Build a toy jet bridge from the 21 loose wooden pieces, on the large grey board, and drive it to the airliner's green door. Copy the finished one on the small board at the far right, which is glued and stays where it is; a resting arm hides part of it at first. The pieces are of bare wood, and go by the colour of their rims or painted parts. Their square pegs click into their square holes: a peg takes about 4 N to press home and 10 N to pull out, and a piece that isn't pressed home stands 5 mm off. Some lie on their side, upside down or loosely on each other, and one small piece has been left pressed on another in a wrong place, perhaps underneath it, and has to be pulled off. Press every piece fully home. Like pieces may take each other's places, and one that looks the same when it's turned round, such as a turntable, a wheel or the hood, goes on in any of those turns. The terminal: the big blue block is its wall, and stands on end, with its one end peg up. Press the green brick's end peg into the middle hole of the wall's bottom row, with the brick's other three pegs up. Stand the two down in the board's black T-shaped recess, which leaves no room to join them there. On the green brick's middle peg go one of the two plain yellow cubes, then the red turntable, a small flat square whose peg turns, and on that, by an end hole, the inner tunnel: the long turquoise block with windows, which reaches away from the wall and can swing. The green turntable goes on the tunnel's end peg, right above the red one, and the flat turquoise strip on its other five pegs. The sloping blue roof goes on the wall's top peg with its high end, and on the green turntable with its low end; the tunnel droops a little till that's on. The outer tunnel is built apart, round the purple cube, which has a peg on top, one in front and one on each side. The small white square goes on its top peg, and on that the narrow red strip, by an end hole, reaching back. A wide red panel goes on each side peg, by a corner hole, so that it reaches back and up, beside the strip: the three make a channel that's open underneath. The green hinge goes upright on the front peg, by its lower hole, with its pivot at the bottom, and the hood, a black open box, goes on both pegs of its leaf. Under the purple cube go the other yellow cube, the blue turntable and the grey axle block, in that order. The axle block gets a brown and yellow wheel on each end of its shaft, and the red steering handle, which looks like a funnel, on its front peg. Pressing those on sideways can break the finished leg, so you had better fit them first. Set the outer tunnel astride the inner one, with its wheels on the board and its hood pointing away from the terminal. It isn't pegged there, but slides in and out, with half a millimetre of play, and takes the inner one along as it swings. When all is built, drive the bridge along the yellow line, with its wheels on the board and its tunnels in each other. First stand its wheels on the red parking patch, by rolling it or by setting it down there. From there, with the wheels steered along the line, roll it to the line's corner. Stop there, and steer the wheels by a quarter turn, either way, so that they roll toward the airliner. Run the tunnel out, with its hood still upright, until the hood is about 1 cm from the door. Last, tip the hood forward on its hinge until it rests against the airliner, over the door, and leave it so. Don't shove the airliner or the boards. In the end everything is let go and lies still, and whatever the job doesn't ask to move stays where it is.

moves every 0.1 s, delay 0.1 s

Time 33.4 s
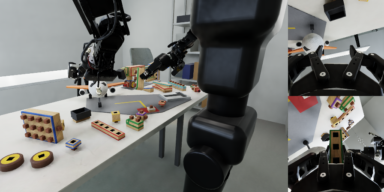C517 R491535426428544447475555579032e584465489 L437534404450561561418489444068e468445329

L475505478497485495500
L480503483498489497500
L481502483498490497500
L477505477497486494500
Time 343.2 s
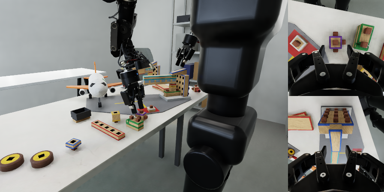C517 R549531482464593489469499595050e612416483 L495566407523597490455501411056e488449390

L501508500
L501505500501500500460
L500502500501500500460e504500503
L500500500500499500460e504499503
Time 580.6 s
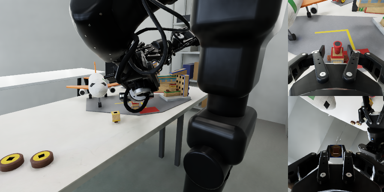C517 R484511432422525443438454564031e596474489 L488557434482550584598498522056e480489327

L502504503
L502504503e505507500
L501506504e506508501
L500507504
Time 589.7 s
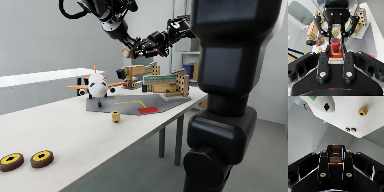C517 R482510430428540444431453555031e591467490 L490500431529549582572545448032e470448320

R500496492498499500490 L508498503502501499490
R500496492498498500490 L507498503
R500496492498496501490 L505499502502502499490
R500495493500496502490 L504499501500503499490
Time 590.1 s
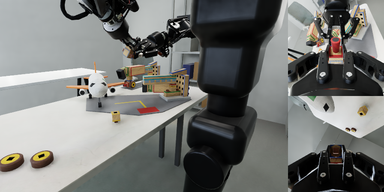C517 R482510430428540443430454555031e590467490 L491500432530547583572546448032e470448320

R500496494502498502490 L503500501498502499490
R501495494 L502500502498500500490
R501495494500500500490 L503500502e499493503
R501495494 L503500501e500494502
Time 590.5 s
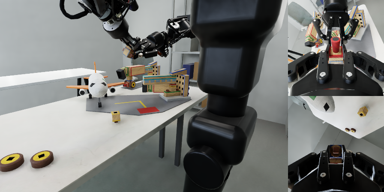C517 R482511430428542445431453554031e590467490 L491500432531549582572544447032e470447321

R501494494497498501490 L502499501502501500490
R501494494497498501490 L502499500
R501495495
R501495495
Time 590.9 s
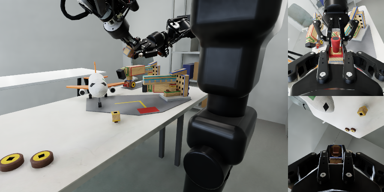C517 R482511430428541444430453555031e590467490 L492499432531547582572545447032e470447321

R501495495
R500495495
R500495495
R501495495
R501495495
R500495495
R500495495
R501495495
R501495495
R500495495
R500497498 L499501499503501498490
R501498500500500501490 L498501499506503495490
L497502498503502496490
R501502503 L496504498503502497490
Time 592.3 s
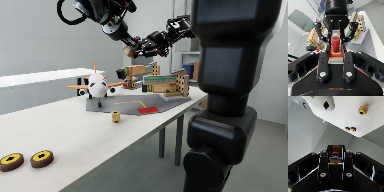C517 R482510429428540443431453554031e590467490 L492498431537540584572545447032e469449321

R501503506500501499490 L495503498506503496490
R501504506 L495504499503501496490
R501503504 L497504499
R501502504 L497503499
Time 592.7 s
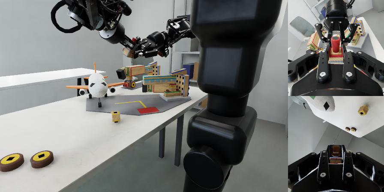C517 R482510430428540443431453555031e590467490 L491498431540535585572544447032e469450322

R501502504 L497503499
R501502504 L497503499
R501502504 L497503499
R500502503 L498502499
L498502500
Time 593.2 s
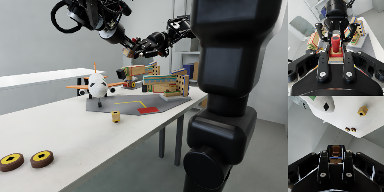C517 R482511430428540444431453555031e590467490 L491499431540535585573544447032e469450322

hold
hold
hold
L502498500
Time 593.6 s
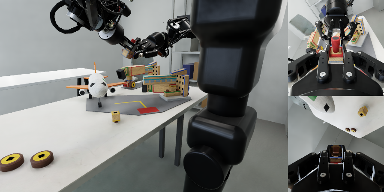C517 R482511431428540444431453555031e591467490 L490499431540536585573544447032e469450322

L501499500
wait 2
R500499497 L503498501501501500490
R500497494500499500490 L505497502
R500497494 L505498502
R500496492498499501490 L506498502502501500490
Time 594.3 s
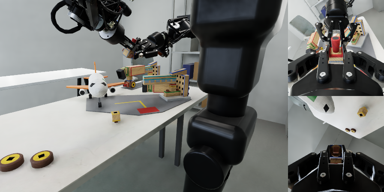C517 R482511430428541444430453555031e590467490 L492499431540535585573544447032e469450322

R499496493497500501490 L505498502503500501490
R500496493497498501490 L504499502502501500490
R500496494498496501490 L503499501501503499490
R499497495501497501490 L502499501499503498490
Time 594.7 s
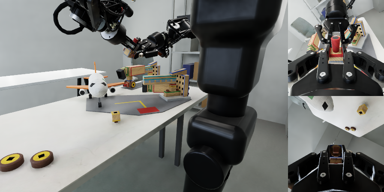C517 R483510429429539442430454555031e590467490 L493499431541533585572546447032e469450322

R499496496503498502490 L501498502496502499490
R499496496503500501490 L501499502497500500490e499491505
R499497498502502500490 L501499502499497501490e500490501
R501497496499500501490 L502499501501499501490
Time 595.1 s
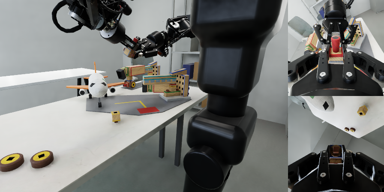C517 R482510429428542444430452554031e590467490 L493498432541536584572543446032e469449324

R500497496497498501490 L501499500502501500490
R500498496497498501490
R500498497
R500497497
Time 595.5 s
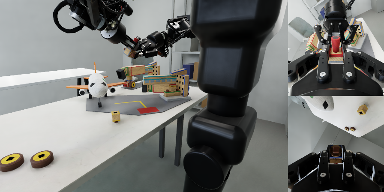C517 R482510429429540442430453554031e590467490 L493498432542535584572544446032e469449324

R500497497
R500497497
R500498497
R500498497
R500498497
R500498498
R500498498
R500498498
R500498498
R500498498
R500498498
R500498498
R500499500500500500490 L499500499504502497490
R500500502501501500490 L497500499508504494490
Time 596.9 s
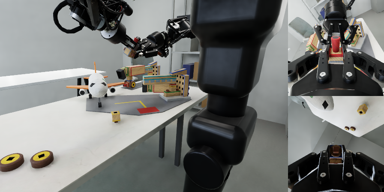C517 R482510429428539442430453554031e590467490 L493497431545529584572544446032e468451325

R500503505 L495503498508505493490
R500503507501502499490 L494504498508505493490
R501503506 L495504499504502496490
R501503506 L496504500
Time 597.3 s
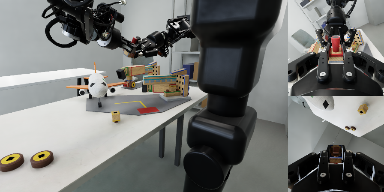C517 R482510429428540443431453555031e590467490 L492497431552518584572544446032e468455327

R500502505 L497502499
R500502504 L497502499
R500502504 L497502499
R500503504 L497502499
R500502504 L497502499
R500502504 L497502499
R500502504 L497502499
R500502503 L497502499
R500502503 L497502499
R500502503 L497502499
R500502503 L497502499
R500502501 L499502500
R500501500500500500490 L500501500500500500490
R500500500500499500521
